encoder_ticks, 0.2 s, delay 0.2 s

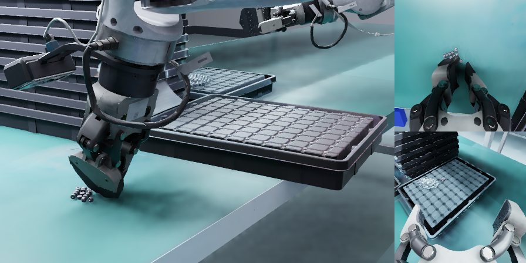R joints -134 -77 114 -106 -81 -31 -21, 260 -342 123, 93 26 -24, 27 -96 2, 121. L joints 73 -72 -74 -84 70 -12 -69, 422 237 15, 27 -12 -96, -42 -91 0, 8. Camera 288 767 233, 6 -96 -29, -100 -7 0
527,1166,3340,838,1126,1699,1810,121,2882,1224,1206,1088,2848,1906,1259,8

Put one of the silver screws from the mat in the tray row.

527,1166,3340,838,1126,1699,1810,121,2859,1229,1229,1113,2838,1917,1269,9
